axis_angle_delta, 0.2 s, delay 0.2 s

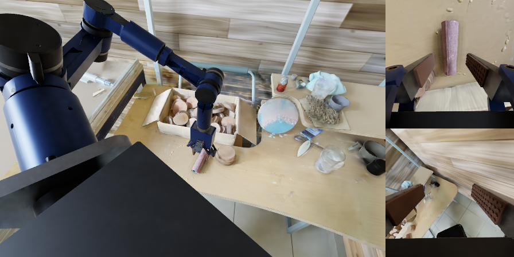R 325 -510 480, 77 -1 -64, -35 -84 -40, 75. L 336 286 58, 0 1 -100, -28 96 1, 55. Base. Head 42 50. Camera 8 42 720, 48 43 -77, 67 -75 0

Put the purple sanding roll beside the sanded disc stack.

right position: 0.0 0.0 0.0
left position: -0.1 -0.1 -3.5; rotation: -0.84 -0.03 0.55 0.8; gripper: 5.6
base: 0.0 0.0 0.0
